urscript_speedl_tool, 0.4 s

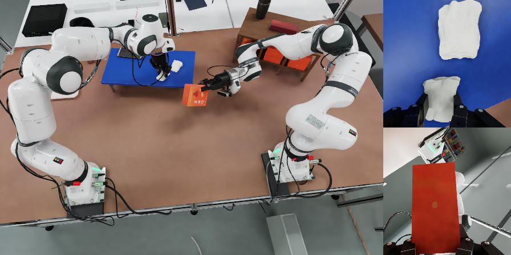R 23 916 664, -84 -23 -50, 54 -52 -66, 50. L -184 982 810, 2 100 -4, 85 -4 -52, 37. Camera 1136, -2 90 43, 100 2 0

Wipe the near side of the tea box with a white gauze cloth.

speedl(in_tool([-0.057, 0.040, 0.039, -0.33, 0.21, -0.39]), a=5) # right
rq_move(219) # right
speedl(in_tool([0.000, 0.000, 0.010, 0.00, 0.00, 0.01]), a=5) # left
rq_move(37) # left
